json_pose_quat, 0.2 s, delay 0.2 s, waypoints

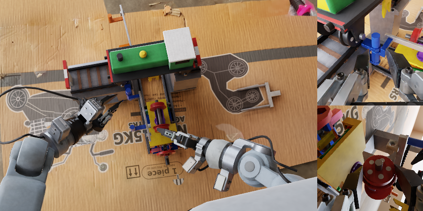R 322 1 140, 59 68 -43, 4 50 86, 44. L 433 113 187, 48 -75 -46, -85 -52 -4, 23. Camera 110 65 1206, 26 -6 -96, -22 -98 0
{"right": {"position": [0.322, 0.001, 0.140], "rotation": [0.259, 0.173, 0.827, 0.467], "gripper": 0.044}, "left": {"position": [0.433, 0.113, 0.187], "rotation": [0.242, 0.739, -0.426, 0.462], "gripper": 0.023}}

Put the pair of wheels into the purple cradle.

{"right": {"position": [0.323, 0.000, 0.135], "rotation": [0.256, 0.177, 0.827, 0.469], "gripper": 0.000}, "left": {"position": [0.433, 0.113, 0.188], "rotation": [0.242, 0.741, -0.426, 0.460], "gripper": 0.022}}
